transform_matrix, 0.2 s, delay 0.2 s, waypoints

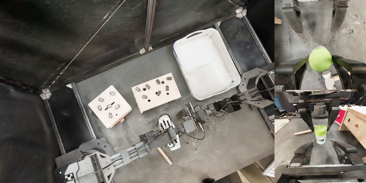R -1 23 53, 0 97 -25, 100 0 0, 60. L -6 69 77, -1 -28 -96, -100 3 0, 49. Camera 77 207 1058, 15 -7 -99, -40 -92 0
right matrix: 0.003 1.000 -0.004 -0.001 0.252 0.003 0.968 0.023 0.968 -0.004 -0.252 0.053; gripper: 0.060
left matrix: -0.027 -1.000 -0.006 -0.006 -0.960 0.027 -0.278 0.069 0.278 -0.002 -0.961 0.077; gripper: 0.049

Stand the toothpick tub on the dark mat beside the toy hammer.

right matrix: 0.003 1.000 -0.002 0.000 0.253 0.001 0.967 0.024 0.967 -0.003 -0.253 0.055
left matrix: -0.026 -1.000 -0.006 -0.006 -0.960 0.026 -0.277 0.069 0.278 -0.001 -0.961 0.077; gripper: 0.010
